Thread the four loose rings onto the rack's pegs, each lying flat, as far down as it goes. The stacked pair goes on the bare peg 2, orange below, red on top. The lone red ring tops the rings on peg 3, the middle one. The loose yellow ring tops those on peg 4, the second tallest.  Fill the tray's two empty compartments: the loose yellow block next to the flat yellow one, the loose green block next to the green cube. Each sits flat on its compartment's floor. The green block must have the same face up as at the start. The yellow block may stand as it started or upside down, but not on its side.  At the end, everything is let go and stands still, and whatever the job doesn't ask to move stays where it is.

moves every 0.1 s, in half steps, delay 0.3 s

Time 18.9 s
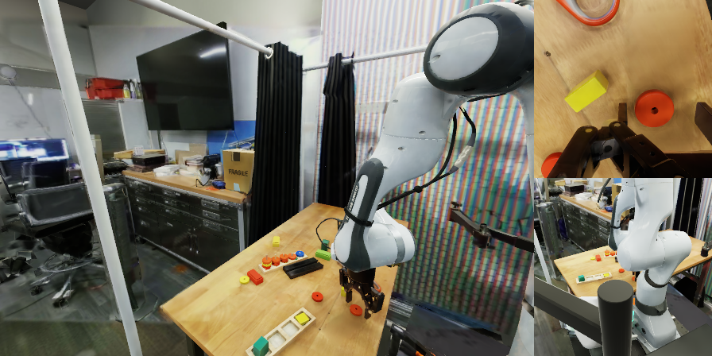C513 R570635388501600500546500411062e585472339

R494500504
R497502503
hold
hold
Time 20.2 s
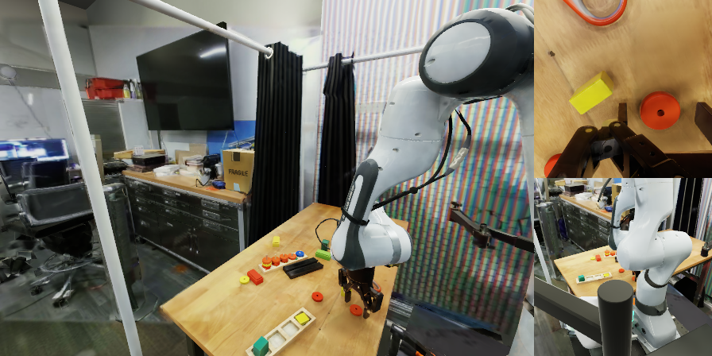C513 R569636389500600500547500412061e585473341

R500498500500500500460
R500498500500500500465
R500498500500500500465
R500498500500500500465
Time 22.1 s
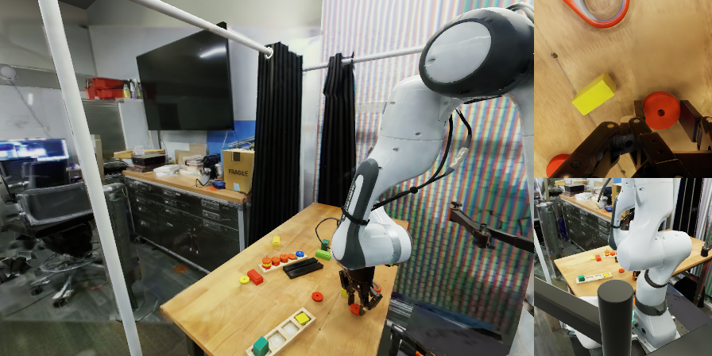C513 R570635390500600501548501412035e586472340

R420444609
R413476634
R409502646495502496490
R406522653494504494490
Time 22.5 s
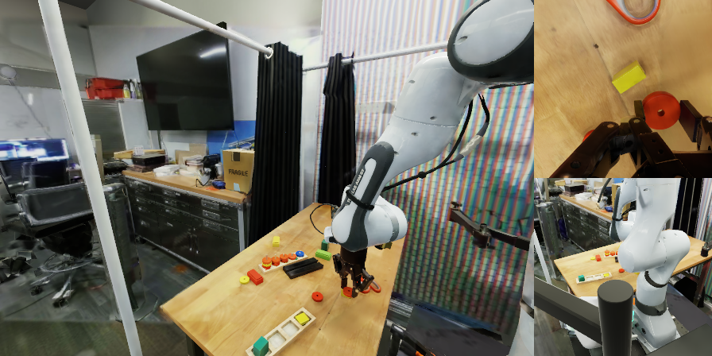C513 R564624398499600502548502413035e590469334

R402534654492504493490
R399540657491504495490
R398540659491504497490
R399540657492506497490
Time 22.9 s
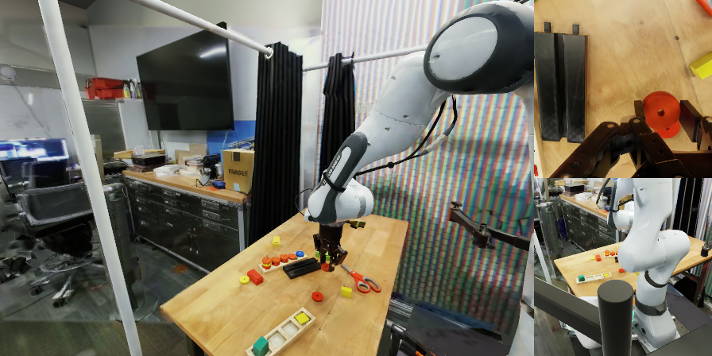C513 R551617419498600503549504413035e584473339

R400538653492506499490
R414546626492506499490
R428554599491506501490
R453552560491506501490
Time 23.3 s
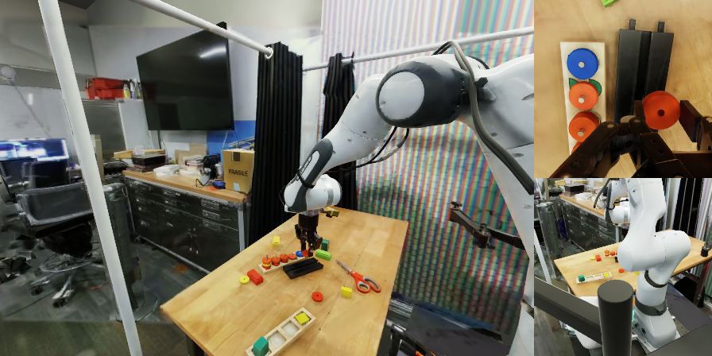C513 R538618441500600503549503413035e574483351

R469546531491506501490
R481536510493506502490
R485526501492506504490
R489520496492506504490
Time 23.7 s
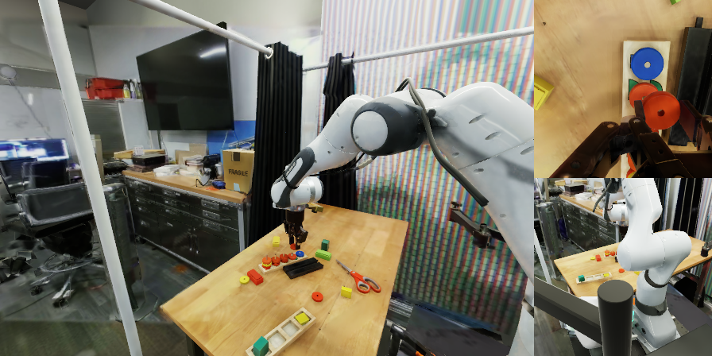C513 R529621456501600503549502413035e568494360

R489520494492506504490
R493520495493504502490
R495516496
R496510499
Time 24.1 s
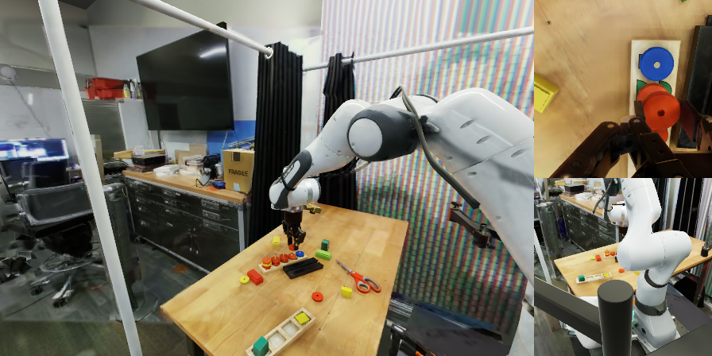C513 R528622457501600502549501413035e567497362

R498504499
hold
R501496498
R501496498
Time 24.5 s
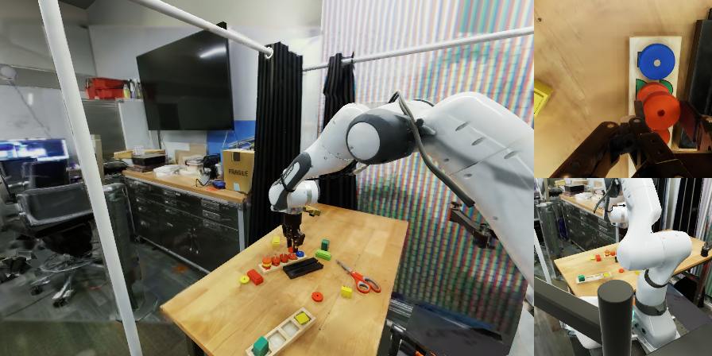C513 R527625456501600500547499412035e567499363

R501496498
R501498498
R503498499
R503498497
R503498497
R503498497
R501502496
R501506496
R501510496
R501512496
R501512496
R501512498
R501512498
R501510498
R501510498
R500508500
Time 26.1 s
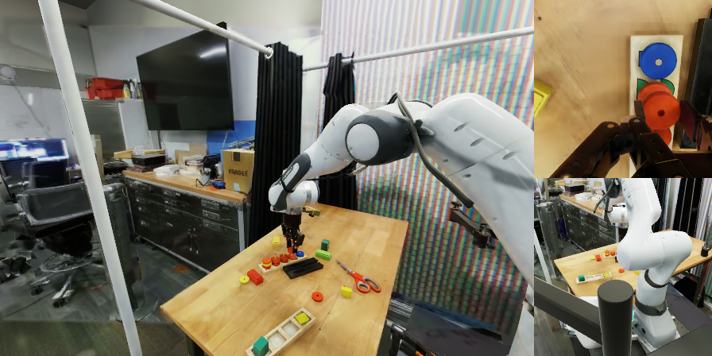C513 R527625456501600499547499412035e567499363

R501504503
R501502504
R501500504
R501500504
